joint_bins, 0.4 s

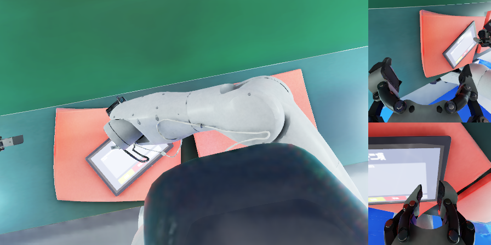R joints -162 113 138 -71 60 43 42, 314 116 54, 3 -7 -100, 52 -85 8, 31. L joints 100 17 -72 -81 -41 -36 -51, 349 489 181, 22 -49 -84, -13 -87 47, 119. Camera 188 27 958, 15 -3 -99, -19 -98 0

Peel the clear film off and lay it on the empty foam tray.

129 128 128 129 128 126 131 57 128 128 128 128 128 128 128 255
